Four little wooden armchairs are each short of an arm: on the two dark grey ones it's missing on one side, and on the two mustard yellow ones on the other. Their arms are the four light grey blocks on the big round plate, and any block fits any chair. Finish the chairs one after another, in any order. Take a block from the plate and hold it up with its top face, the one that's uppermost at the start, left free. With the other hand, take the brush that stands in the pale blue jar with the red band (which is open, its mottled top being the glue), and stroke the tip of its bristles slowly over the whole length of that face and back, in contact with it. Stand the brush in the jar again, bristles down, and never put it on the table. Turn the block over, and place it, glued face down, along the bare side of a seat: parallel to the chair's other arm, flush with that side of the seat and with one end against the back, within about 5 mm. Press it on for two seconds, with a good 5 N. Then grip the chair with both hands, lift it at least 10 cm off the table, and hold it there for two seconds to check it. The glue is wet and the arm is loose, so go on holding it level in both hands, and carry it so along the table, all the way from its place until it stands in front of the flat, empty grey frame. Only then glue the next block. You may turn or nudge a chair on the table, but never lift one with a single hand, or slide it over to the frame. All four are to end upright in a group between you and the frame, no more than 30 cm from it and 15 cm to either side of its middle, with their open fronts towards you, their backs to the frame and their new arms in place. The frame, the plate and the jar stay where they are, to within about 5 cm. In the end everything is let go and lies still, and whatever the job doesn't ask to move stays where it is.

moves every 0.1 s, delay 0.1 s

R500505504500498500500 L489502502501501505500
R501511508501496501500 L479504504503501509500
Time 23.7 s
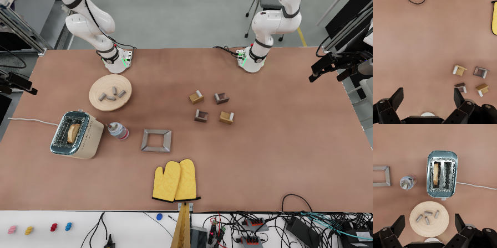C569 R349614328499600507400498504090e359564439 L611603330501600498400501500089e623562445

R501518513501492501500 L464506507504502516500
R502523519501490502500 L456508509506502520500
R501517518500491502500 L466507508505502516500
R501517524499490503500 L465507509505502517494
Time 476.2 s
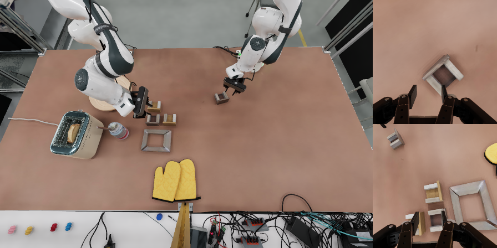C569 R449677341540591512484519403044e379568434 L568708387490599493413494548048e620561459

R544509513499497491500 L502499500496516502500
R536508509500498492500 L502500501497512502500
R537510509499498493500 L502500501497512502500
R539512508499498492500 L501500500496514502500
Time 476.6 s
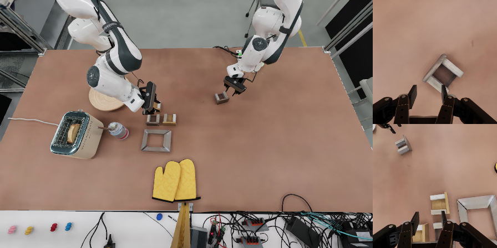C569 R459678346544589512490518402044e381568435 L568708386487599492420494560048e621561458

R545515509499497492500 L501501500496516502500
R537515505500498494500 L502501501497512502500
R538517505500498494500 L502502501497512502500
R541517504499498493500 L501502500496513502500
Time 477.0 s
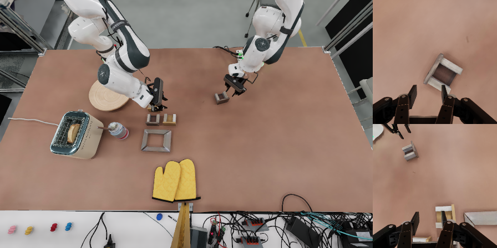C569 R469679351549587512496516401044e383569435 L568708385484598492430494571048e622561458

R548517505499497492500 L501502499496516502500
R539515502499498494500 L501502500497512501500
R542515502499498494500 L501503500497512501500
R545515501499498493500 L501503499497513501500
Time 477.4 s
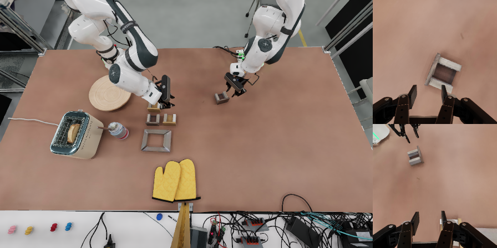C569 R479682356552584513502513401044e387570435 L568708384481598492441495581048e623561457

R551515503499497492500 L501503499496516501500
R542514499500498494500 L501504499497512501500
R544516499500498494500 L501504499497512501500
R547516500500498493500 L501504498497513501500
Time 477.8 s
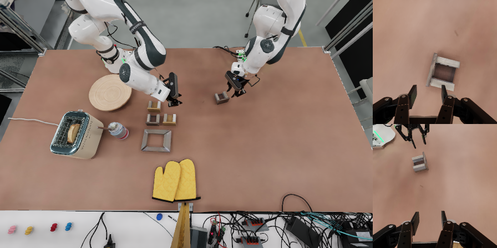C569 R489684361555582513508511401044e391572434 L568708384479597493453496588048e624561456

R553517502499497492500 L501504497496515501500
R543516500499498493500 L501504497497511501500
R545517500499498494500 L500504497497509500500
R547517501499498493500 L500504497498508500500e493500495
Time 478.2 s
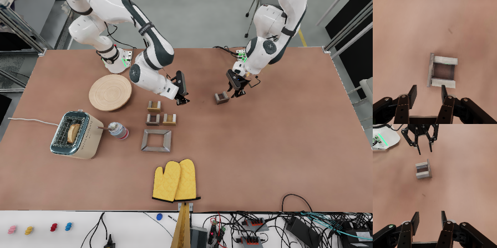C569 R499686364559580515514508401044e395574433 L569708383476597494466498594048e626561455

R553517503499497492500 L500504497497509500500
R544516500500499493500 L500504496498507500500
R545518501500499494500 L501504495498504499500
R547520501500498493500 L501504495
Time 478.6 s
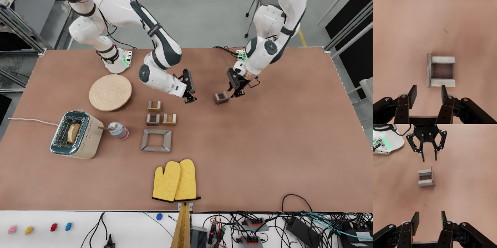C569 R510688369562577516519505402044e400577432 L568708384474596494474499597048e626561455

R553521503500498493500 L501504495
R544520500500499494500 L501504495
R545524500500499494500 L501504495
R547527500500499494500 L501504496
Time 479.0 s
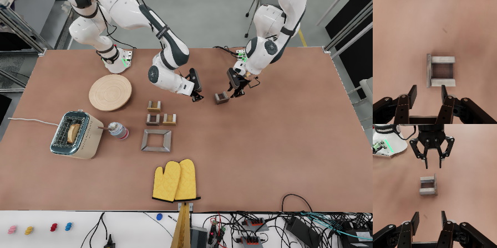C569 R520690372564575517524502403044e405581431 L568708384474596494475499597048e625561455

R551529502500499494500 L501504496
R543526498501501495500 L501503497
R542531498501502496500 L501502498
R539533496501502497500
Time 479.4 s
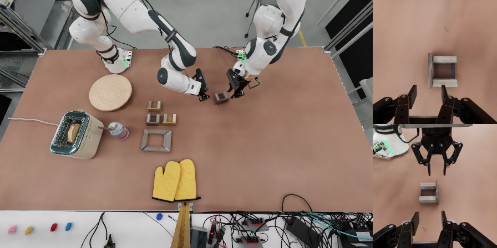C569 R530695376566573518527500404044e411587429 L569709383475597493475500597048e624561454

R537533496501502497500
R535532496502502497500
R530528495502503497500
R526525494502503497500
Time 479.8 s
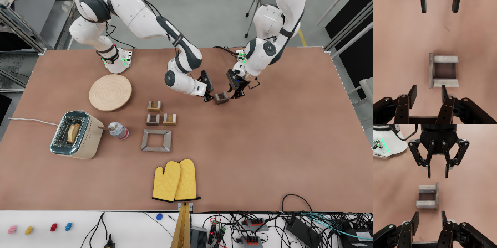C569 R537701377566573519528499404044e416592428 L569709382476597493475500597048e624561453

R523522493502503497500
R521521494502503497500
R520520494502503497500
R519520494502503497500
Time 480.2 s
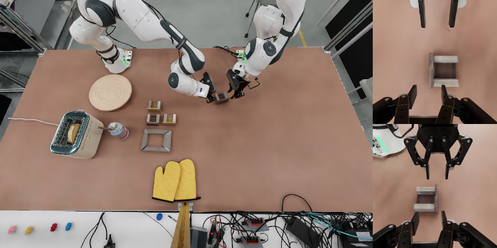C569 R541704378566573519529499404044e419596427 L569709382475597493475500597048e624561453

R519520495502503498500
R519520495502503498500
R517519495502504498500
R514517494502504498500
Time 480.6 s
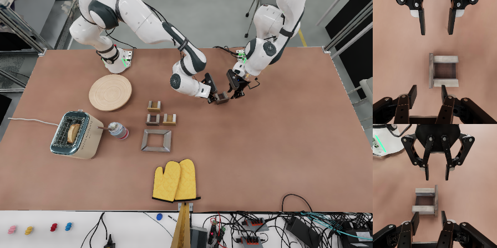C569 R543706378566572519529499404044e420598427 L569709382475597493475500597048e624561453

R512515494503504498500
R511514494503504498500
R511513494503504498500
R510513494503504498500
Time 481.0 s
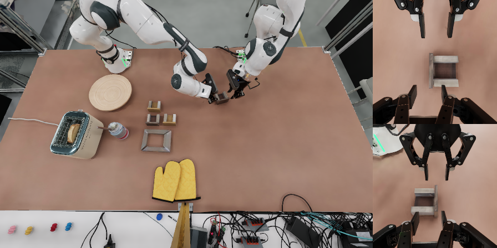C569 R544707378567572518528498404044e421600426 L569709382475597493475500597048e624561453

R509513494502503499500
R507511495
R504506496
R502501498
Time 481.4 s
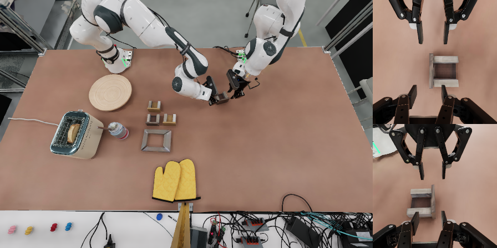C569 R546710377568571518525500403044e423603426 L569709382475597493475500597048e624561453

R500497500
R498495501 L501501502
R497496502 L501501502
R497497502
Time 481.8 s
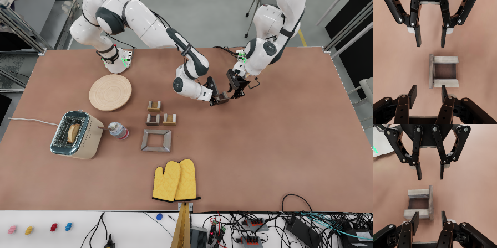C569 R547711376568571517525500403044e424604426 L569709382475597493475500597048e624561453

R496497502
R496497503
R496497503
R497497503
R496498503
R496499502
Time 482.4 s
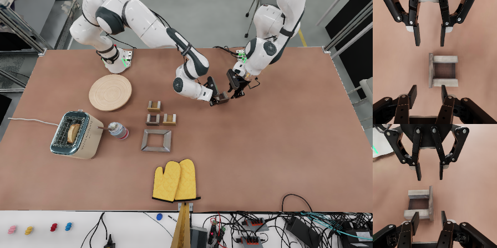C569 R547710376568571518525500403044e424604426 L569709383475597493475500597048e624561453

R496500502
R496501502
R497501501
hold
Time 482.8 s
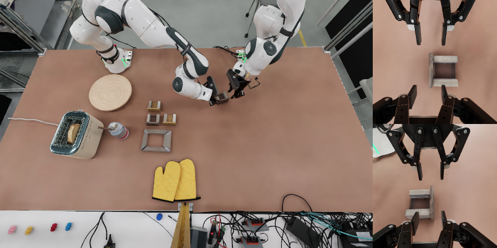C569 R546710377568571518525500403044e423603426 L569709383475597493475500597048e624561453

hold
hold
hold
R507505500 L498507500500499500500
R512510501500499499500 L496514499
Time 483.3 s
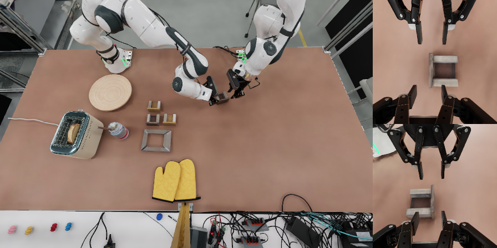C569 R546710377568571518525500403044e423603426 L569709383475597493474500597048e624561453

R517514502 L494520498
R520518502 L495525497
R521517500 L498525495500500497500
R522518498 L498524491500500496494
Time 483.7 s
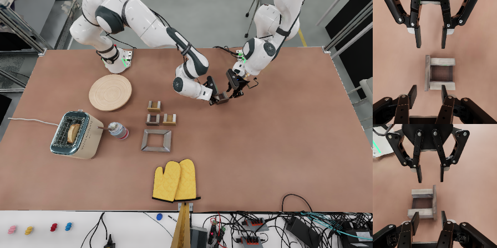C569 R547711378568571519526501404044e424604426 L567711385472596493473499596048e622561451

R522516497 L497521488500500496494
R521516496 L496519487499500497494
R521515496499500499494 L496519487499500497495
R521515496499500499494 L497519488499501497500
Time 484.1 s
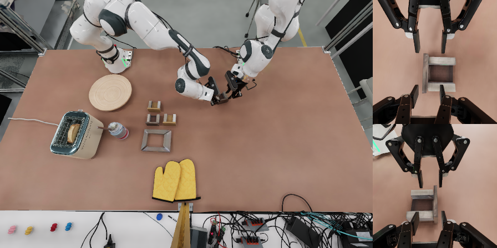C569 R549714379567571520527501404044e425607426 L567715385472596494472498596042e618562448

R521515496499501499495 L497519488499501496500
R519514496 L498517488499501496500
R516512496 L498514488499501496500
R514510495 L499512489499501497500
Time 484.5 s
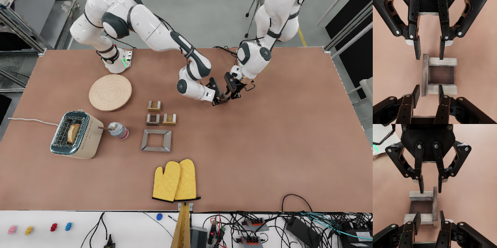C569 R551716380568571520528500404039e427609426 L566717385473596494473498596037e614563445

R513509495 L499510490499500497500
R513508494 L499509490
R512508495 L499509491499500497500
R512507495 L499509492
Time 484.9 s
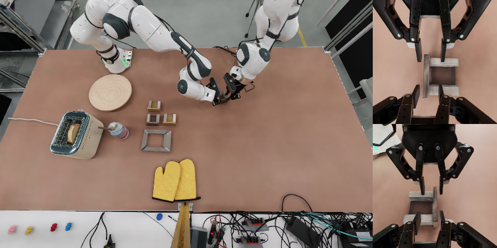C569 R552717380568571520528500404039e427611426 L566718384473596493473499596037e612563444

R510504495 L501509494
R508500496 L501506497
R504497497 L502503499
R501496498
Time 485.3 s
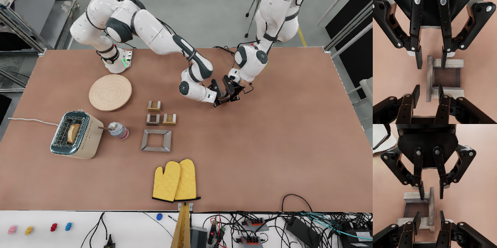C569 R555719379569570519526500403039e429614425 L565720382476597493473500596037e609564442

R498497499 L500497501
R497499500 L500496501
R496500501 L500496502
R496500501 L500496502
